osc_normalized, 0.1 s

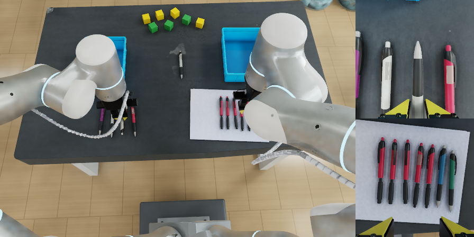R 438 -206 142, 0 0 -100, 1 -100 0, 44. L 467 241 39, -2 0 -100, 6 -100 0, 10. Camera 72 58 967, 38 -3 -92, -3 -100 1

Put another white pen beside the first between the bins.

[0.000, 0.000, 0.000, 0.000, 0.000, 0.000, -0.05, 0.130, -0.103, 0.025, -0.036, -0.007, -0.003, 1.00]
